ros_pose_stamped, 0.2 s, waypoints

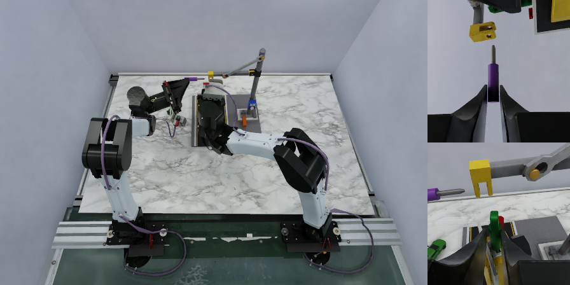R 452 36 216, 99 -12 2, -12 -99 -2, 14. L 482 130 244, 34 -93 10, 25 -1 -97, 13. Camera -108 40 840, 49 -1 -87, -1 -100 0
right_pose: {position: {x: 0.4520, y: 0.0361, z: 0.2159}, orientation: {x: 0.699, y: -0.048, z: 0.713, w: 0.036}}
right_gripper: {position: 0.0139}
left_pose: {position: {x: 0.4824, y: 0.1304, z: 0.2440}, orientation: {x: -0.041, y: 0.669, z: -0.710, w: 0.215}}
left_gripper: {position: 0.0126}

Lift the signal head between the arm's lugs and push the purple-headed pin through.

right_pose: {position: {x: 0.4296, y: 0.0279, z: 0.2067}, orientation: {x: 0.698, y: -0.067, z: 0.710, w: 0.062}}
right_gripper: {position: 0.0000}
left_pose: {position: {x: 0.4829, y: 0.1307, z: 0.2441}, orientation: {x: -0.042, y: 0.667, z: -0.712, w: 0.214}}
left_gripper: {position: 0.0000}
